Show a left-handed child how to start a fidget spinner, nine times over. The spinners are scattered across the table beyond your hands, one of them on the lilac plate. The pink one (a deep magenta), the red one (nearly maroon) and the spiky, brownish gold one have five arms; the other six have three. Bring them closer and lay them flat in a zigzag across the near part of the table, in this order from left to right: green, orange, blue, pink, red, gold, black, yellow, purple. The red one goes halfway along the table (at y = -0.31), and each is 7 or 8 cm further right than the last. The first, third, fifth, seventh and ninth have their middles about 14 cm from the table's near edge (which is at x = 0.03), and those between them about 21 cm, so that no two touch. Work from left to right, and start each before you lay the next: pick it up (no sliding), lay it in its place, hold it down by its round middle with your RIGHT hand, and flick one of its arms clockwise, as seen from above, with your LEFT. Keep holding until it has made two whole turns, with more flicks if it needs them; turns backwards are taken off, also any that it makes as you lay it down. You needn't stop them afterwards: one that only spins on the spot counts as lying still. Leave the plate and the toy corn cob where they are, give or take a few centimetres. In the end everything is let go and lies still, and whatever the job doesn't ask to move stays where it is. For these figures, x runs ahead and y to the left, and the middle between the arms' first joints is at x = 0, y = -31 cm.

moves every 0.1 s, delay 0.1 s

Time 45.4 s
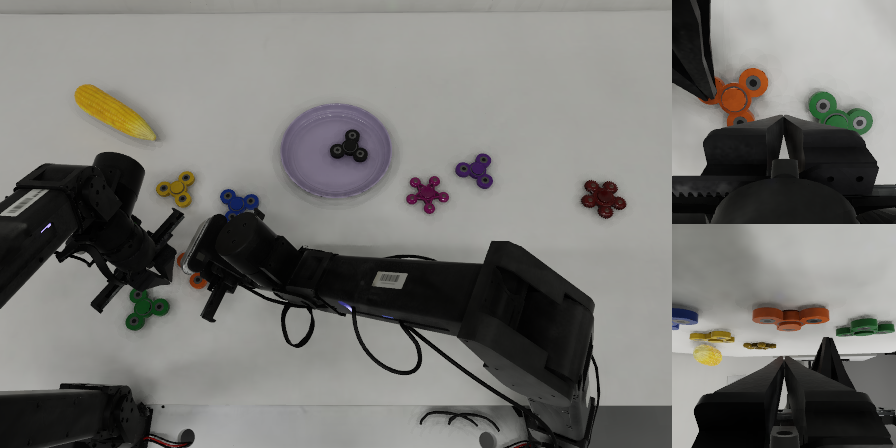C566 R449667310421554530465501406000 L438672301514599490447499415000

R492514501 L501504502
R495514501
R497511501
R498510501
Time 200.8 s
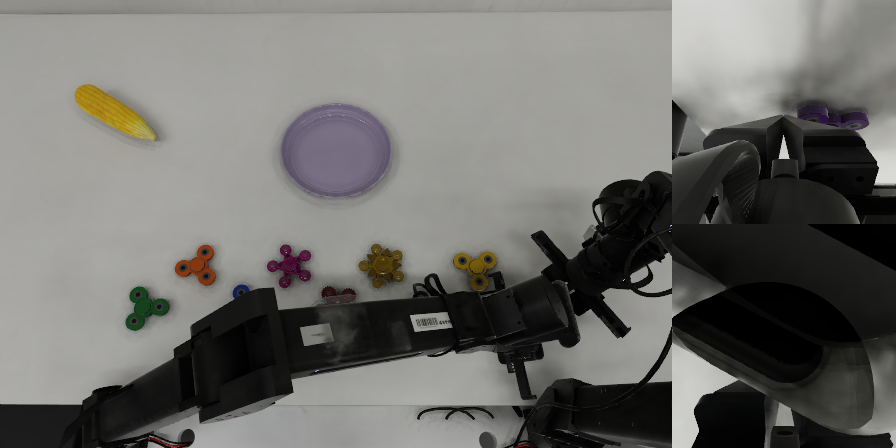C566 R577673289465591480446498584000 L577675281561579504492502600000

R500504502
R500503502
R500503501 L481500526
R500503501 L461501551
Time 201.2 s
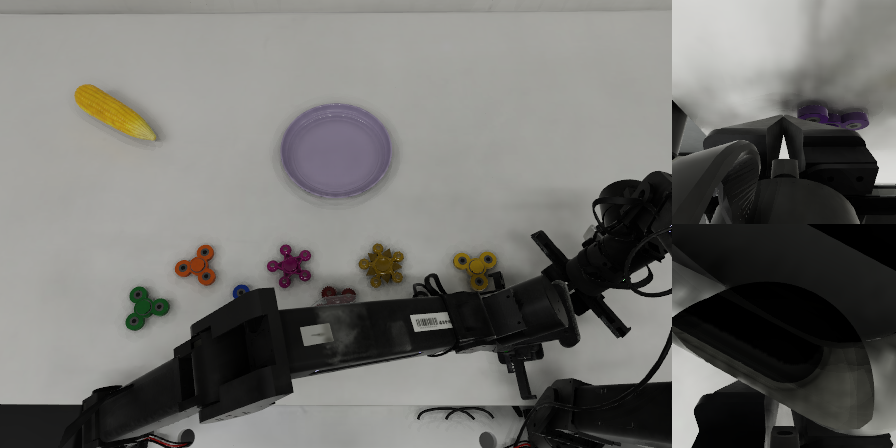C566 R577673289465591480446498584000 L576675281561579503492502600000

R500504502 L460484547
R500504501 L470468528
R500503501 L486476500500503500500
R500503501 L495492493499504500500
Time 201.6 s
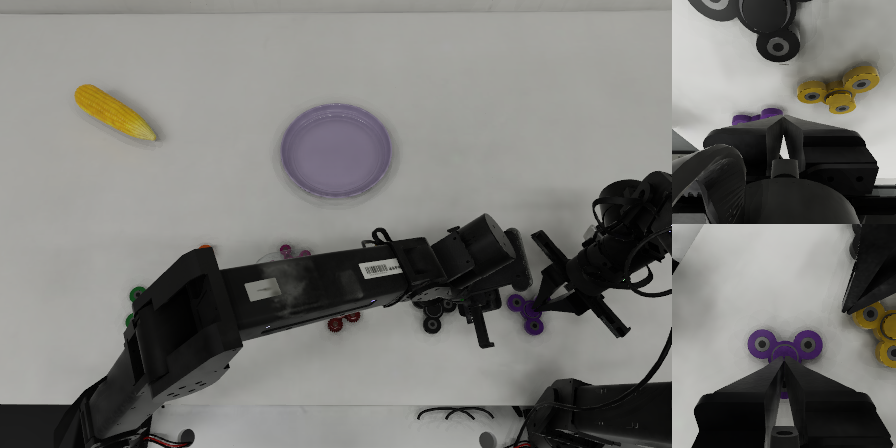C566 R577673289465591480447498584000 L563667296562578506489502599000

R500503501 L497505496
R500503501 L498504497
R500503501 L500502498
R500503501 L500502498
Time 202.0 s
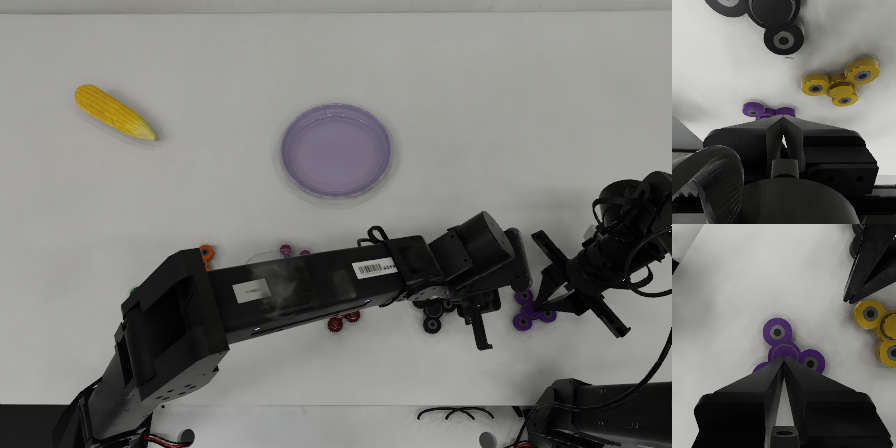C566 R577673289464591480447498585000 L562666295562578504491502600000

R500503501 L500502498
R500503501
R500503501
R500503501
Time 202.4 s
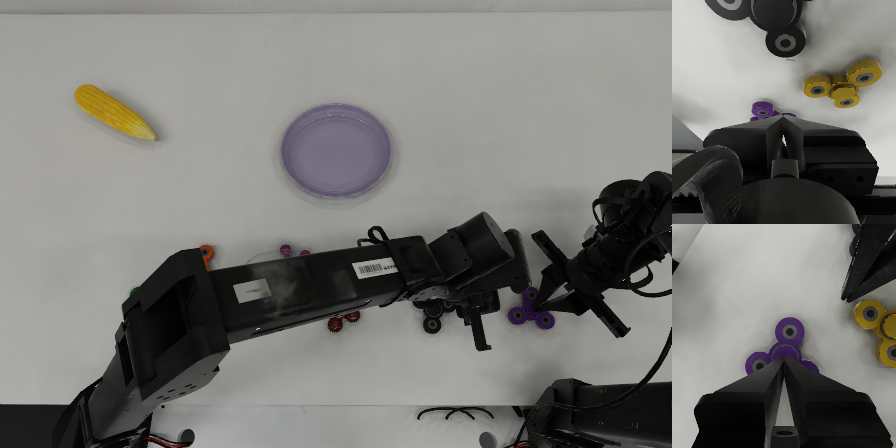C566 R577673289464591480447498585000 L562667295562579503492502600000

R500503501
R500503501
R500503501
R500503501
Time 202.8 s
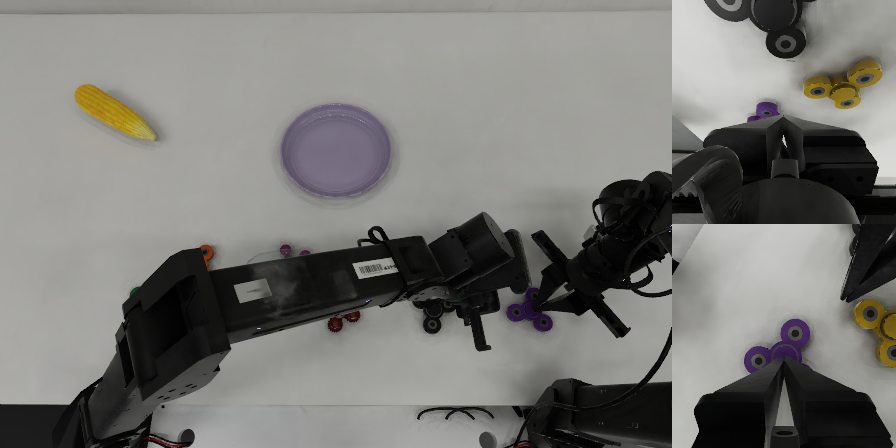C566 R577673289464591480447498585000 L562667295562579503492503600000

R500503501
R500503501
R500503501
R500503501
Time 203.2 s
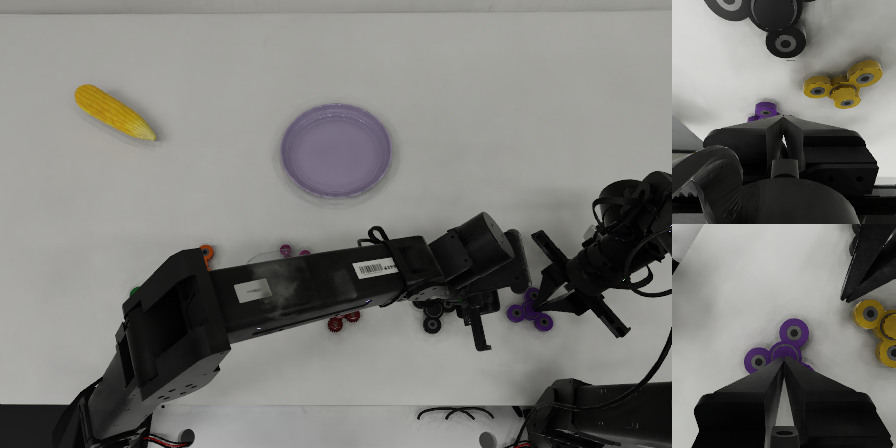C566 R577673289464591480447498585000 L562667295562579503492503600000

R500503501
R500503501
R500503501
R500503501
